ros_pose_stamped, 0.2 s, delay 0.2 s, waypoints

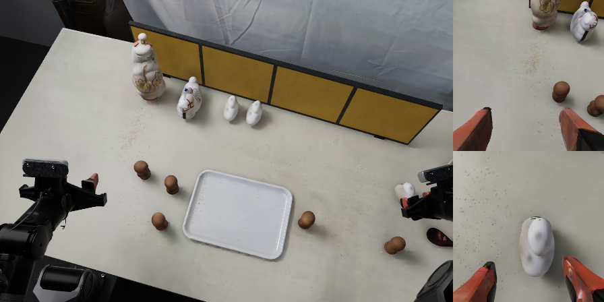R 406 -418 80, 40 27 -88, 51 -86 -3, 61. L 199 330 228, 74 14 -66, 17 -99 -2, 57. Camera -8 -48 985, 42 11 -90, 26 -97 0
right_pose: {position: {x: 0.4057, y: -0.4185, z: 0.0803}, orientation: {x: -0.935, y: -0.254, z: -0.234, w: 0.082}}
right_gripper: {position: 0.0608}
left_pose: {position: {x: 0.1990, y: 0.3304, z: 0.2276}, orientation: {x: -0.907, y: -0.071, z: -0.412, w: 0.043}}
left_gripper: {position: 0.0567}

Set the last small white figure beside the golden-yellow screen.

right_pose: {position: {x: 0.4274, y: -0.4105, z: 0.0359}, orientation: {x: -0.937, y: -0.245, z: -0.240, w: 0.068}}
right_gripper: {position: 0.0604}
left_pose: {position: {x: 0.1997, y: 0.3301, z: 0.2278}, orientation: {x: -0.910, y: -0.073, z: -0.405, w: 0.042}}
left_gripper: {position: 0.0575}
